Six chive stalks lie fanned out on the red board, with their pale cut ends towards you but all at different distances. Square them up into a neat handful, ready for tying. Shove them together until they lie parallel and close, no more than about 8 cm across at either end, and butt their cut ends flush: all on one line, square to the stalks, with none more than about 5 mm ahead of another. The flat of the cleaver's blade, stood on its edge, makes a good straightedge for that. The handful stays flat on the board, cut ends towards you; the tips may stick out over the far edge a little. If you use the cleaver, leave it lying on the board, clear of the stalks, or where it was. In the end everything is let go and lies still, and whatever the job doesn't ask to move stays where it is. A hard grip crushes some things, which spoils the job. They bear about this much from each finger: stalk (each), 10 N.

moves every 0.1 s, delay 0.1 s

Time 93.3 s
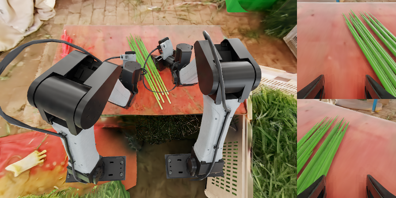C568 R512635367444535575580498560049 L480634350490540591599503510049

R510512491496503496500 L500485490501506500500
R509512492497503497500 L499488490500505500500
R507511493497502497500 L499488490500505500500
R506511494497502497500 L499487491500505499500
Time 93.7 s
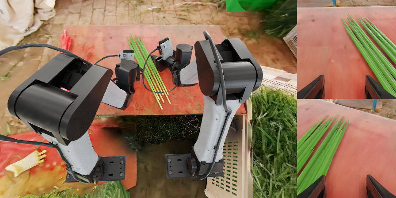C568 R512635366445536575580499560049 L480630349494540591600504505049

R505510495498501497500 L499488491500504499500
R505510495498501498500 L499491492500503500500
R504510495498501498500 L500494493
R504510495498501498500 L500496494
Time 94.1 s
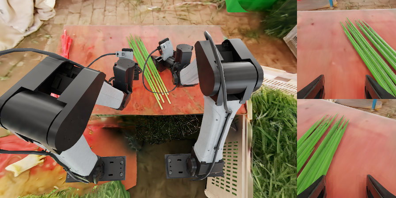C568 R512635366445537575580498560049 L480627348497540591600503502049

R504510496498501498500 L499497493
R504510496498501498500 L499497493
R504510496498501498500 L499497494
R504510496498501498500 L499496496
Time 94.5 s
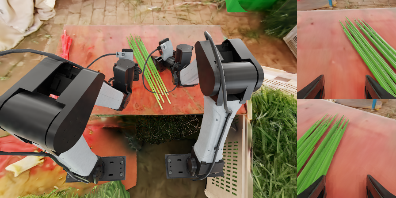C568 R512635366445537575580498560049 L480628348497541591600503501049

R504510496498501498500 L500497498
R504510496498501498500
R504510496498501498500
R504510496498501498500
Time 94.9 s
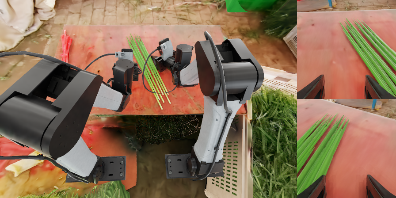C568 R512635366445537575580498560049 L479626347498540592600503501049

R504510496498501498500
R504510496498501498500
R505509497498501498500 L506500494500501499495
R506508497498501498500 L512499488500503499495
R508505498498501498500 L522498480500505499486
R510502498498501498500 L531496475500506498488
R512499500 L535495472500507498494
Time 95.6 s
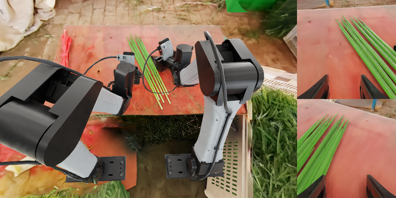C568 R512635366445537575580498560049 L483627342502541591600504496036

R514493499 L532496471500505498487
R516489498 L530496471500504498487
R517483498 L529497471500503498494
R514482501 L520497479500501498500
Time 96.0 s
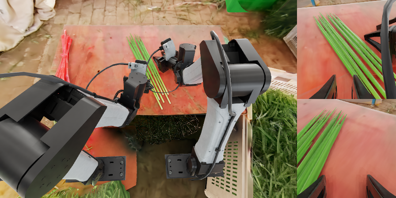C568 R516635364446541574581499559049 L495625332512542590599503485021

R513475502502500500500 L519497479500501498489
R513468502 L522498476500502498489
R515461502504499500500 L528498472500504498495
R509461505506499501500 L518498481500502498500
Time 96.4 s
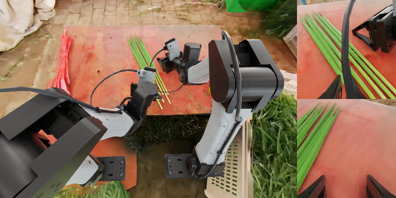C568 R521635362449547572582501557049 L504624323519542589598502478010

R509456505506498501514 L517499481500503498500
R511455504504497500514 L521500477500506498500
R513452506505497500507 L524502475500508498500
R517442511507497499512 L525503474500511498491
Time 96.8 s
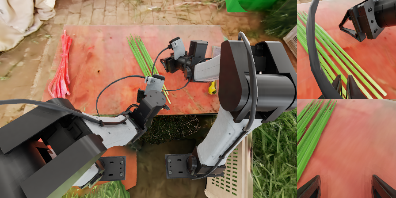C568 R526633359451554568582504556062 L512624316527543586595501470009

R519435513507497499512 L527504472500514498491
R514439516510497500506 L522503478500512498500
R515436517511497499513 L524505477500515499500
R517439512506496498512 L527506475500519499500
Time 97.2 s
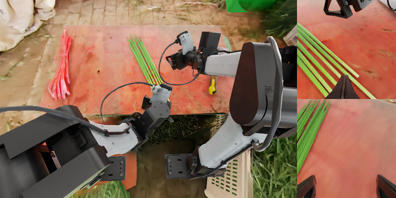C568 R532626357452559565583505556077 L519625308539542582591499458000

R523435511505497497518 L531510469500524500500
R526428515508497497513 L532515467499526501500
R517436517512497498506 L523517474498520503500
R507448517513496499500 L522516476498519503500
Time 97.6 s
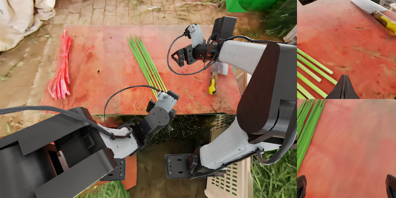C568 R540617356455567559583507556097 L527625300556539573580497440000

R499461513512496501500 L522514478499518502500
R497465512511497502500 L520514479499517502500
R498465512510498502500 L516518485499514502500
R498465512510498502500 L513518491499510502500
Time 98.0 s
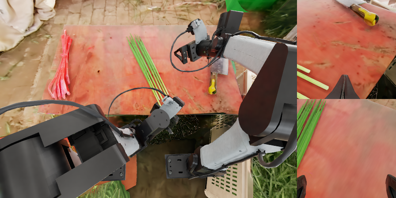C568 R541615357455567559582505557097 L531628296566540564571497429000

R498468511509499502500 L509518494499507502500
R499477507507499501500 L506512499499505501500
R500489503503500501500 L504509503500503500500
L502508506
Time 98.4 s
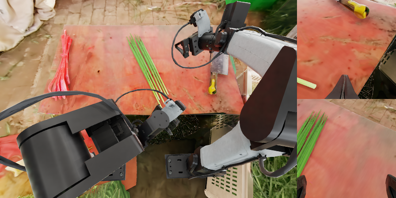C568 R541606360453560564581500559097 L534631293571541558564497423000

R501502500 L501509507
L501509508
R501502500 L503507507
L504506505
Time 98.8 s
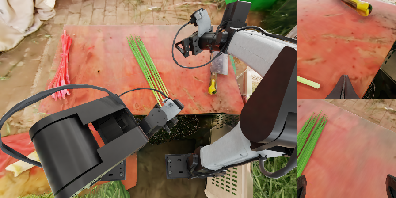C568 R541606360453560564581500559097 L533633295571541557564497423000

R500502500 L505502504
R500502500 L506501504
R500502500 L505501504
R500502500 L505501504
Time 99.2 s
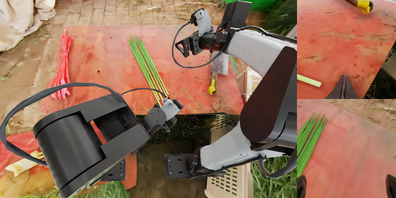C568 R541606360453560565581501559097 L533634295571542557563497423000

R500502500 L504501503
R500502500 L502501502
R500502500
R500502500
